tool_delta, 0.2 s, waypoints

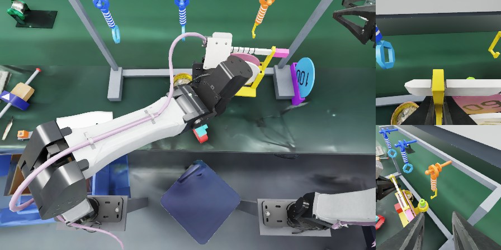R 305 337 344, -71 38 60, 63 -4 77, 31. L 62 487 345, 9 38 92, 100 -1 -10, 7. Camera 715, -1 95 30, 100 2 0

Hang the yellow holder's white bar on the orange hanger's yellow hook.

R496501502500499501501 L491525519507499500493
